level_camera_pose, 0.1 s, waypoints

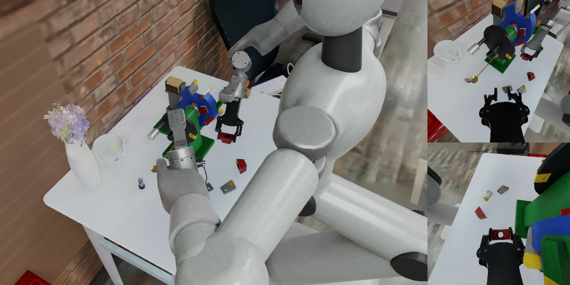R 42 927 884, -19 71 -67, -96 1 28, 47. L -79 833 683, -5 75 65, 97 -11 20, 27. Camera 983, 0 73 68, 100 0 0
R511732471481571433404501528047 L480708421495575565597489520027

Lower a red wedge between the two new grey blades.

R511732476481571433404500527003
